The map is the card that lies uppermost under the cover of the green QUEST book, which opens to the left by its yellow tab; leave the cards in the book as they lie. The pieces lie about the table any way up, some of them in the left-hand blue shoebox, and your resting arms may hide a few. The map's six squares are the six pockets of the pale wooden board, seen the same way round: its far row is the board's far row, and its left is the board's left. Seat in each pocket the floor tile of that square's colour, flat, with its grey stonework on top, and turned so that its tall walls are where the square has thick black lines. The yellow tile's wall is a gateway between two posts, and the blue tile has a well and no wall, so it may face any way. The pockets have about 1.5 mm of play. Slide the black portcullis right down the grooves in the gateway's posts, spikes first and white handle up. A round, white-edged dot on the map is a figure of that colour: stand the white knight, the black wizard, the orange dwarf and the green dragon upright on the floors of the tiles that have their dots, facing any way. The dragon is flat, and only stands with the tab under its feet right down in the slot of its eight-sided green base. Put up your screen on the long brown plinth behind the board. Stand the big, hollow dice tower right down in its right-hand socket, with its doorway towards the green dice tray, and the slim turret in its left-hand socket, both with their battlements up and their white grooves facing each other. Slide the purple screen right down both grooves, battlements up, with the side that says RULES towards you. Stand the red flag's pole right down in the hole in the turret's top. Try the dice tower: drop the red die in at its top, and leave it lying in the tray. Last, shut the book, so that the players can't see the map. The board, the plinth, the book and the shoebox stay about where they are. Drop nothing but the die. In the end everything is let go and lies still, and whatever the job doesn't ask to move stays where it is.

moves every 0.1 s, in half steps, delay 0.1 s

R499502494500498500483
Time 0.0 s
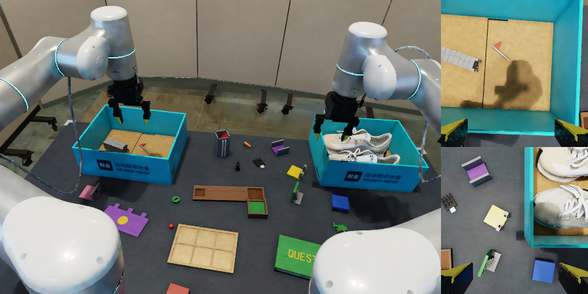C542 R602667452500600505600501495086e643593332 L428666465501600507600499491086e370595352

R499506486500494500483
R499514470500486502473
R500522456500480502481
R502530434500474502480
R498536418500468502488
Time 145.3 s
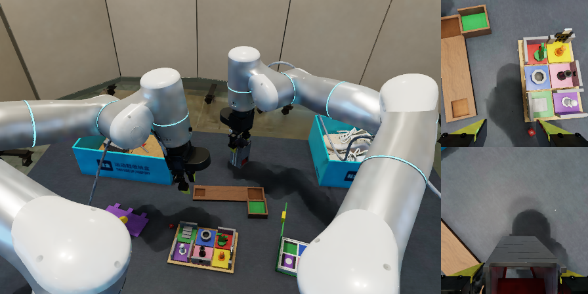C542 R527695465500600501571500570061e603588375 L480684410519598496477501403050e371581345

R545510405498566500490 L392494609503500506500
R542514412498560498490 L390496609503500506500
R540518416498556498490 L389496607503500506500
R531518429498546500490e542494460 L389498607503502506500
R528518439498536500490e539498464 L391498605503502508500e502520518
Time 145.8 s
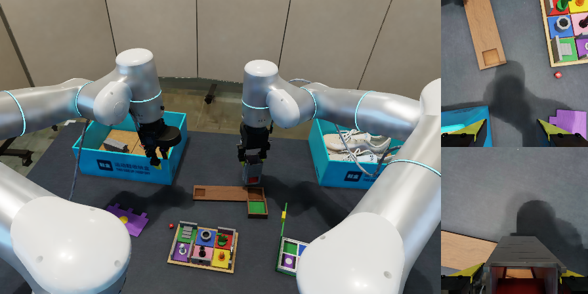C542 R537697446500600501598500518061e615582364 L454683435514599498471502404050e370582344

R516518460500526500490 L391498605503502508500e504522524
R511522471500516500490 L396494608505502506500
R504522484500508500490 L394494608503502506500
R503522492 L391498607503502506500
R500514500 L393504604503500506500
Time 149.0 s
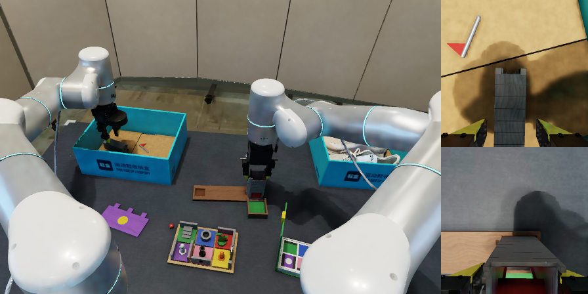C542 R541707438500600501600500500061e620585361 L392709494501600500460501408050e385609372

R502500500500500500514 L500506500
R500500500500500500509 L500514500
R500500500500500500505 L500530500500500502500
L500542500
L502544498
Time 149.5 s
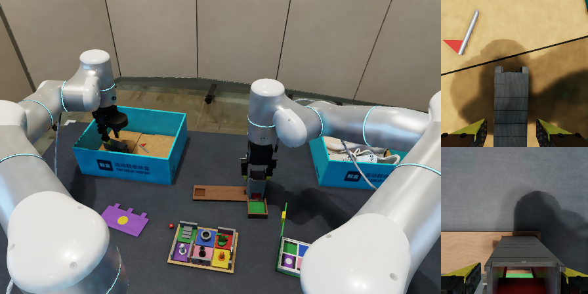C542 R541707438500600501600500500070e620585361 L392713494500600501460501408050e385610372

L500540498
L498528498
L498520498
L500510500500500500478
L500504500500500500478
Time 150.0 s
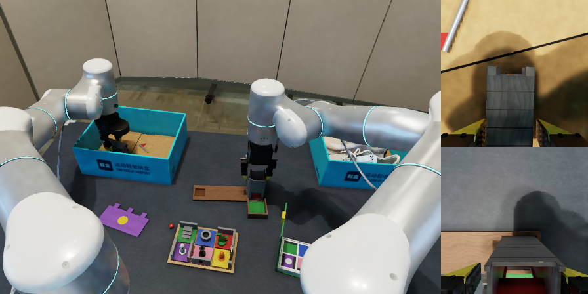C542 R541707438500600501600500500070e620585361 L392720494500600501460501408045e386615373

L500500500500500500488
L500500500500500500492
L500500500500500500492
L500500500500500500492
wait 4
R500492500 L500492500
R500484498 L500484500
R500460498 L504462498
R498442498498498502500 L506444495
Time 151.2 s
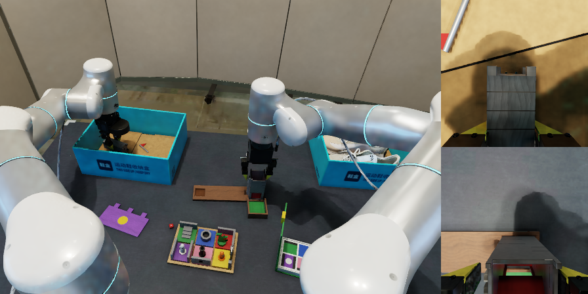C542 R541705438500600501600500500070e620584360 L393719494500600500460500408036e386613373

R486416501499496506488 L513422489502496496490
R480400502499496508488 L522408482503492494490
R474388502499496508493 L530394477503492492490
R472384503497494510500 L536386473503492492490
R466394505497492512500 L540394474505492491490
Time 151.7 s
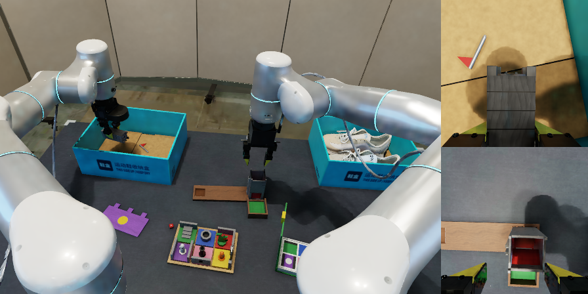C542 R538684437495600497600505503058e622579355 L397698490504600502466503406036e381602367

R466408505497494512500 L541404470505492489490
R458424504496492516500 L547422461505490489490
R450434503494490521500 L548430459505488487490
R440452502492488525500 L558446452505488486490
R430464501491486529500 L563456448505486486490
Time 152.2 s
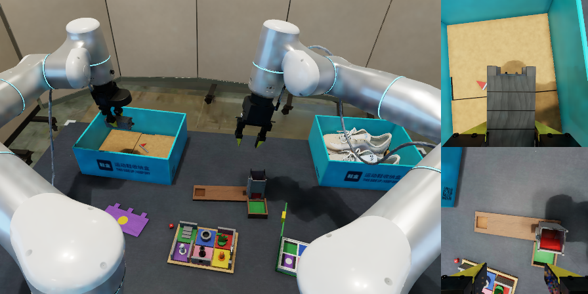C542 R527664437481598491597520511058e623579355 L408678482513599507477509403036e375592356

R417482498489482533500 L571472439504484484490
R409494498489480537500 L578480434504482482490
R403510495490482541500e492588541 L591492423502480476490e456532434
R401518495490482543500e488596541 L600498414502478474490e455544430
R409534492490484539500 L608498408503478472490
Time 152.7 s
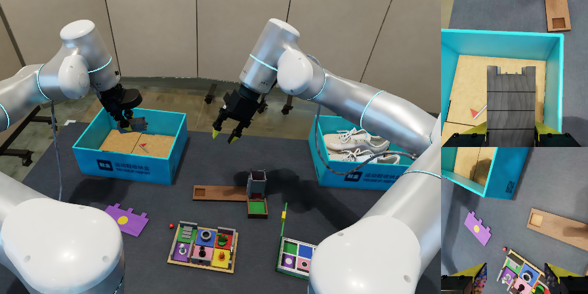C542 R504660436452585478582552524058e622595363 L426673468527595514500515401036e366594342

R417548494491486535500 L609498403503478472490
R437554494494490527500 L609504401499478472490
R455556494496494518500 L607508402497480472490
R473540494495496513500 L604518406497482472490
R484530496497496506500 L598530408495482472490
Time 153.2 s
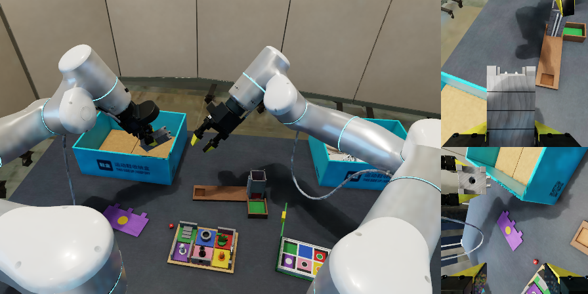C542 R487669435434569469562573529058e618611369 L451673448545586524527513405036e358606327

R494514501 L587542416494486474490
R498504500 L579544424496488476490e492576463
L561542442496490482490e495566470
L550538451495492484490
L529526469497494490490
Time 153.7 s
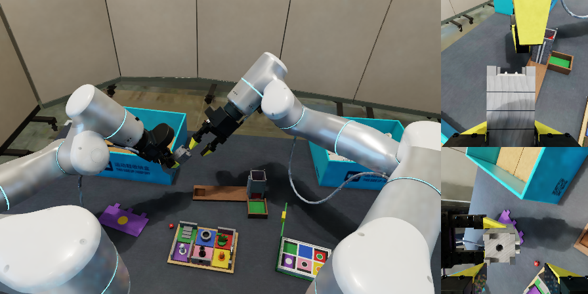C542 R486672435434567468560574529058e617613370 L470682432558576529541504409036e356621318

L518520478497496494490
L507508489
L504502496
hold
hold
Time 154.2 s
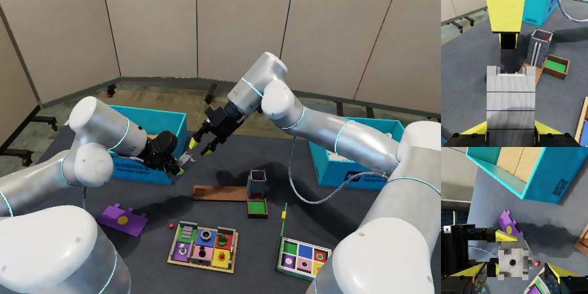C542 R486672435433567467560574529058e617613370 L473686429560575529543501410036e356625317

R494506497
R489510495
R479520490
R470528485
R470532481
R472530481
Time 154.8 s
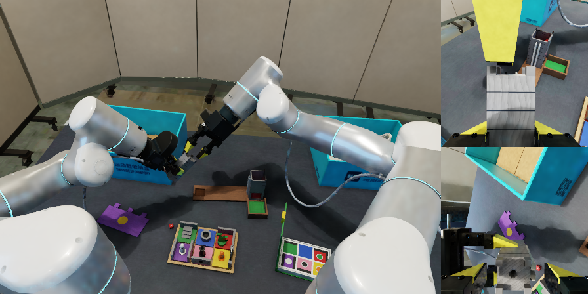C542 R482676434433567468560574529058e615614371 L473685429560575530543501410036e356625317

R481522486
R487514487
R493506495498500500477
R498504496498500500477
R500502500500500500487
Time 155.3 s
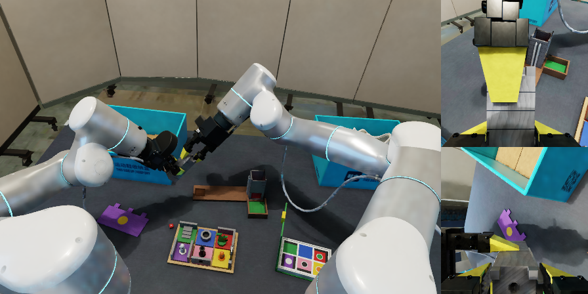C542 R478679431433567467560574529046e614616373 L473685429560575530543501410036e356625317

R500502500500500500493
R500502500500500500493
R500502500500500500493
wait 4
L500498500500502500514
L500498500500502500510
L494494499500500500506
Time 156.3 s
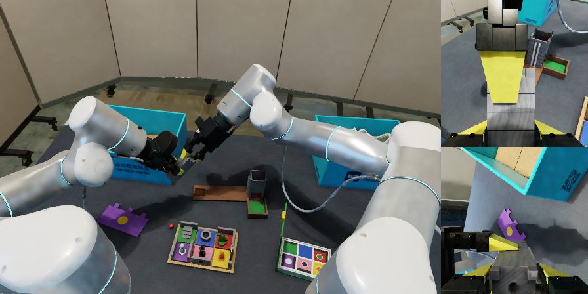C542 R478680431433567467560575529043e614616373 L473685429560574529543501410042e356625316

L489490495
L477478490
L468470485
L458478484503504508500
L456492482503508514500
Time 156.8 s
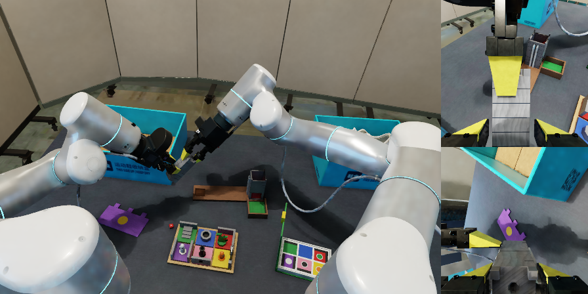C542 R478680431433567467560575529043e614616373 L469681427560575529542501409046e355622312

L450512483502512520516
L442528481502518524516
R502502502500502496490 L428542477503524532526
R504506502501504492490 L413552474501526536519
R508514503502506484490 L403558471500530540516
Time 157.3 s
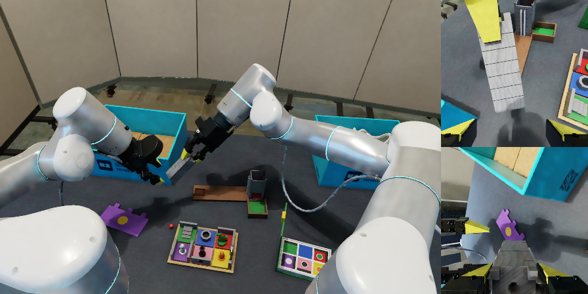C542 R478680432434568468562573528043e613615373 L455687421547585522525512404073e354611307

R510520501502508476490 L397562468498532540507
R513526505505512465490 L394562466496534541500
R515530509506516457490 L396564466494534539500
R517534508509520451490 L405558469491532535500
R521540510513522445490 L413554470489532533500
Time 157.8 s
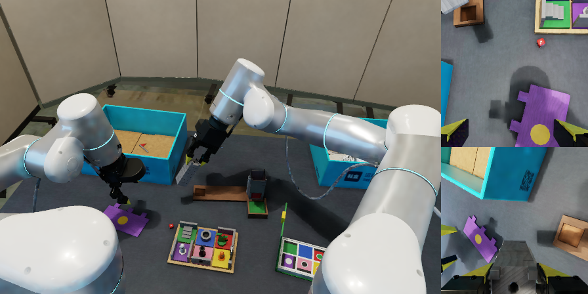C542 R483688434454586478584550520043e609605375 L430702413520598510488512401084e356599306

R519538508515522446490 L429544474490528527500e505478514
R513532509516520452490 L442538479490522521500e503488512
R511526507515516462490 L460534486493514513500
R509522507513514469490 L471532491495508509500
R506522503510512479490 L485528493496504504500
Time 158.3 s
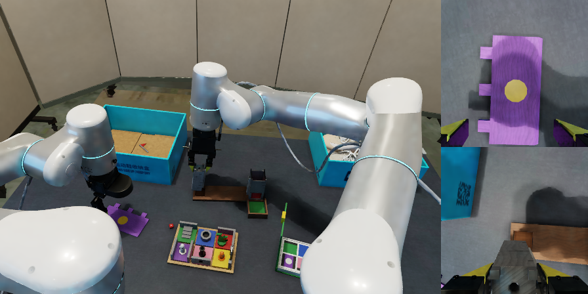C542 R489698437492600495600508504043e596593380 L416711408502600501467502406084e357594309

R500524502507506487490 L494524499
R504524502503502494490 L500516498
R502522500 L498508498
R504514500
R506508499
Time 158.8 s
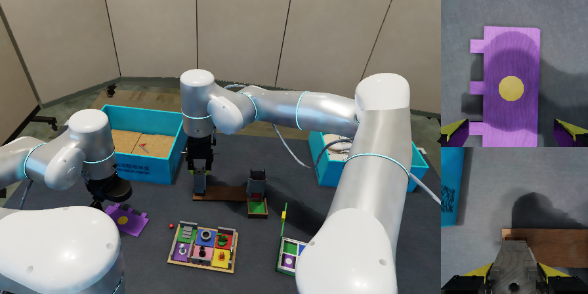C542 R489702437499600500600501501043e591592382 L415715407501600500466500406084e356595310

R504504500
R504504502
R504504502
R502502500
hold
hold
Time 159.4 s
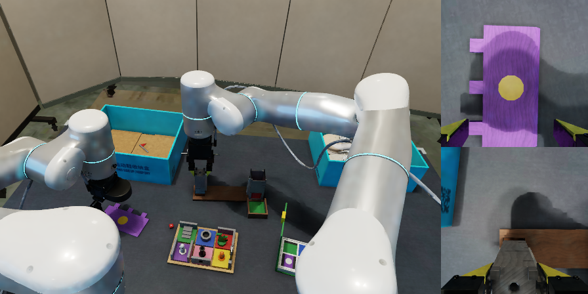C542 R490703438500600500600500500043e591592382 L414715407500600500466500406084e356595310

hold
R498506498
R498510498
R500516498
R502516500
R502516500
R500514502
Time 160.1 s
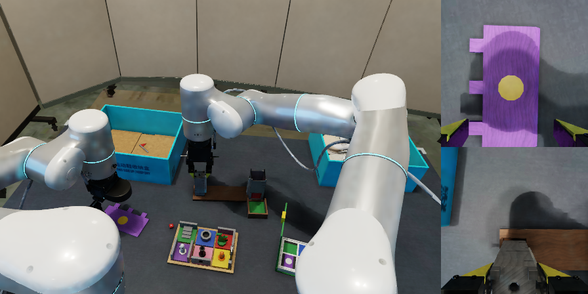C542 R490706437500600500600500501043e590592383 L414715407500600500466500406084e356595310

R500508500
hold
hold
hold
R500498500500500500514 L500506500
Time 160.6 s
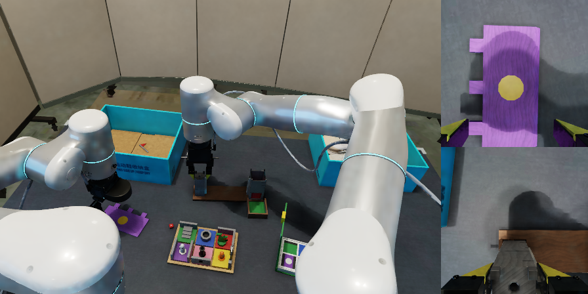C542 R490707437500600500600500500043e590593383 L414715407500600500466500406084e356596310

R500498500500500500509 L500512500
R500500500500500500505 L502528500
L500540500
L500544498
L500540498
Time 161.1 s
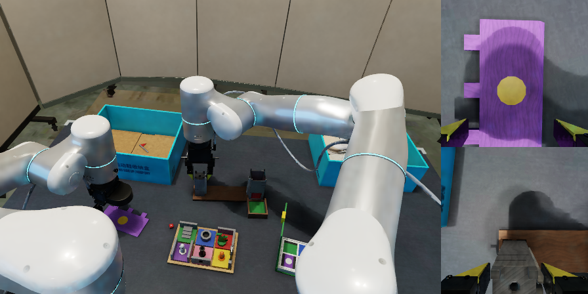C542 R490707437500600500600500500051e590593383 L415721407500600500466500406084e356599311

L500530500
L500520500
L500510500500500500483
L500502500500500500483
L500500500500500500490
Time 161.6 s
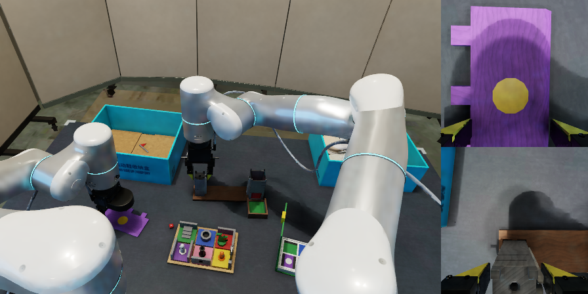C542 R490707437500600500600500500051e590593383 L415727407500600500466500406077e356603313

L500500500500500500492
L500500500500500500492
L500500500500500500492
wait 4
R500490500
R500482500
R498466502502498502500
R500456502502494502500
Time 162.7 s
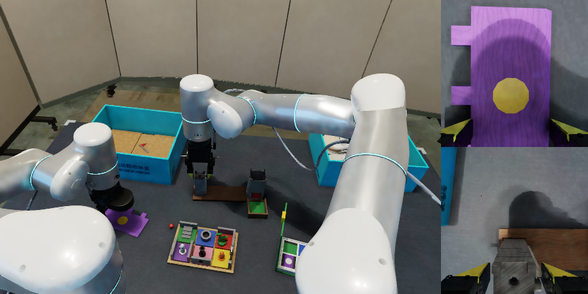C542 R490705437500600500600500501051e591592383 L415727407500600500466500406076e356603313

R500462498502482502500
R500472498502474504500
R501480492502462504482
R505482491502452502482
R505478487504440504476
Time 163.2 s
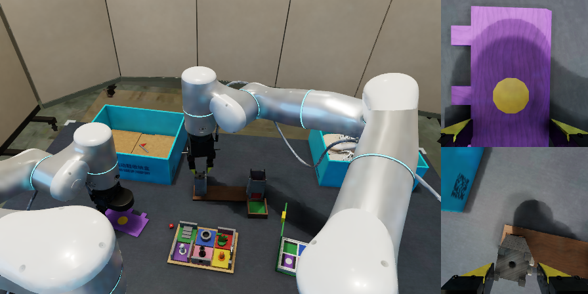C542 R491698437498600501597501526039e595591381 L415727407500600500466500406076e356603313

R505476486506432503485
R509474485506430503492
R506474483506428503500
R507474485508430503500
R506476483510428503500
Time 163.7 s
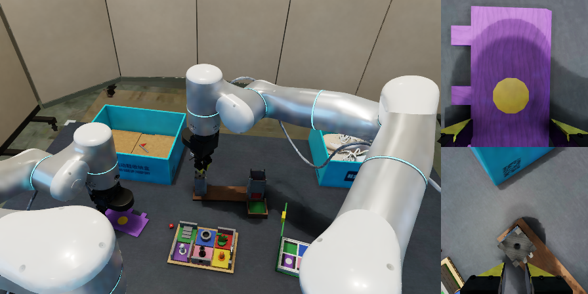C542 R493693434494600504560500580021e602590377 L415727407500600500466500406076e356603313

R506476481510428503500
R506476481510430501500
R508478483510430501500
R508476483510428501500
R510476483512428499500 L500492500
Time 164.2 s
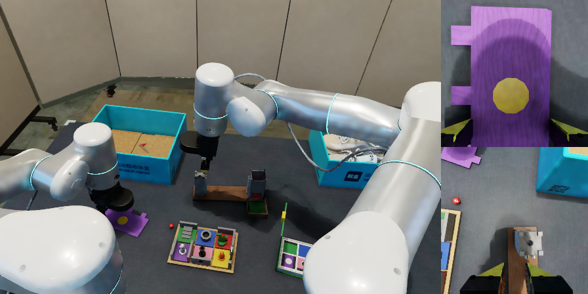C542 R494687430489599508496492600021e610591371 L415727407500600500466500406076e356602313

R510478483514430499500 L500484500
R506478481514430499500 L504470502500502500490
R508478481514430499500 L506458503500504500490
R510478483514430499500 L521460506494512497490
R510478483514430499500 L533468507489520495490
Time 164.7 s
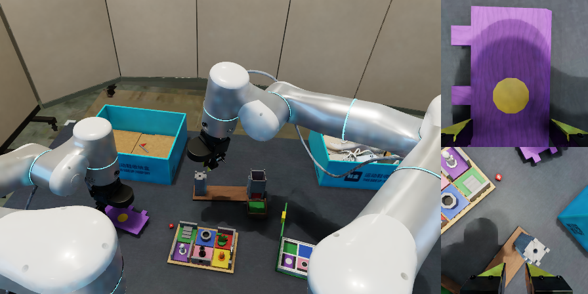C542 R497681427485598511433481572021e619592365 L416721407501600498463498407076e356599314

R511478485516430497500 L549470513485530491490
R510478483518432496500 L562468516483536488490
R510478483518432496500e535526471 L574460523480542484490
R510478483518430496500e535528471 L585456524478548480490
R508478483518432496500 L593452529477550474490
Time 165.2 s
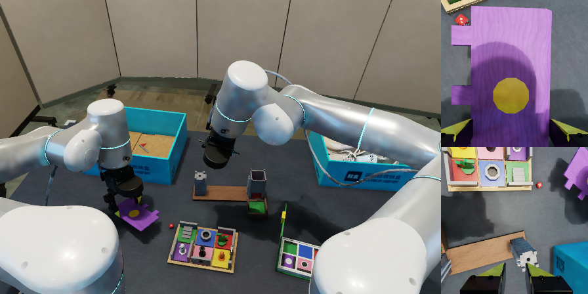C542 R499675423480597515403478510021e627596358 L431713408509597479434490426076e359599326

R511480485518434496500 L595454529477548472490
R508478483520432496500 L593454529479546468490
R511478485520432494500 L593454529481546466490
R508478483522432494500 L593456529483544463490
R509476485522434494500 L595456531482544459490
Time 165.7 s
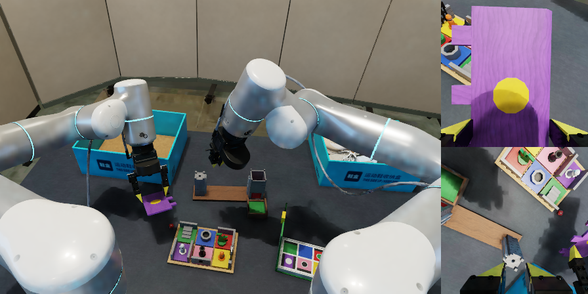C542 R502670420475595517418489445021e634601351 L454702411520585452406502465076e367605348

R509474485522434494500 L595456529482540457490
R509474487523434492500 L595456529484538455490
R509476487523434492500 L595456527486536453490e561562575
R509474485523434492500 L595456527485532451490
R509474487525436492500 L595456529485530449490
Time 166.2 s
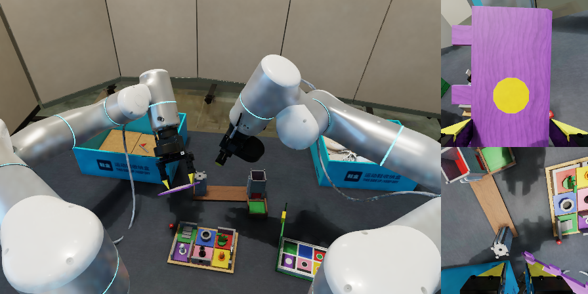C542 R504664417471593520469511406021e638605345 L478690415529566430408540499076e381617367

R509474487525436492500 L591460528485528449490
R507478485523442492500 L582468522488522455490
R507478489522450494500 L572474521488516461490
R505482491518460494500 L554478517491512467490
R505486493514470495500 L543484514494510474490
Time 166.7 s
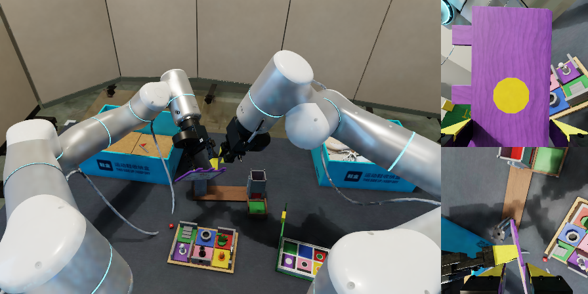C542 R507659414466591523523532408021e641609341 L499680419535543417435575512076e397628381

R501490494508480497500 L527490510496506482490
R500492496504488500500e502520498 L519494506497502490490
R500496498502494500500e502518500 L508498503
hold
hold
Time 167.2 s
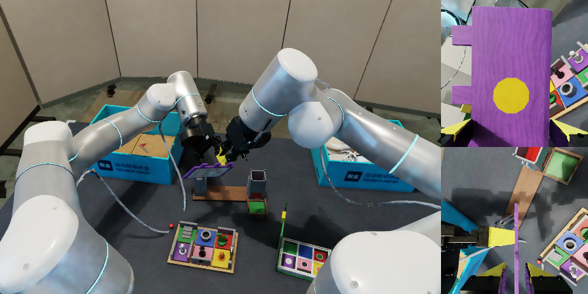C542 R507658413465591523536536414021e642611340 L504678421536537414444582512076e403632384

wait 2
R498506502
R496512502
R490526505
R487538509
R487542509
